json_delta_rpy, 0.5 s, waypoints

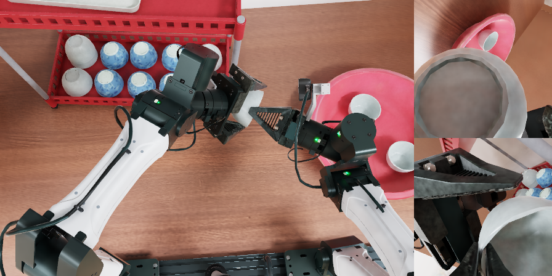R 295 -79 277, 49 87 -1, 45 -26 -85, 5. L 317 -69 259, 20 -78 -60, 58 -40 71, 96. Camera 33 38 899, 33 -2 -95, -6 -100 0

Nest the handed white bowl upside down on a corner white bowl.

{"right": {"position": {"x": -1.0, "y": 1.6, "z": -3.1}, "rotation": {"roll": -0.1, "pitch": 0.2, "yaw": 0.8}, "grip": 0.00}, "left": {"position": {"x": 1.5, "y": 8.4, "z": -5.6}, "rotation": {"roll": 1.2, "pitch": -1.5, "yaw": 1.1}, "grip": 0.56}}
